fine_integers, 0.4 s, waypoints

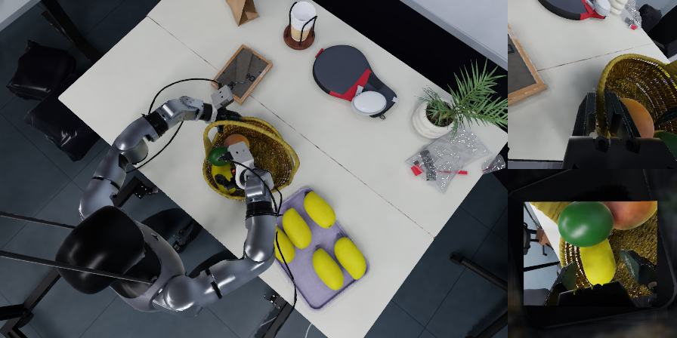R 303 14 71, -10 61 -78, 86 -34 -38, 73. L 445 94 75, 56 -63 -53, -50 -77 39, 11. Camera 146 -216 1075, 20 18 -96, 65 -76 0
30251,1406,7098,-21390,-12903,-3230,7290,44506,9400,7504,22859,-4252,10159,1149

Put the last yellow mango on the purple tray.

29849,2902,4612,-21361,-12897,-3270,7360,44493,9378,7528,22911,-4283,10092,0
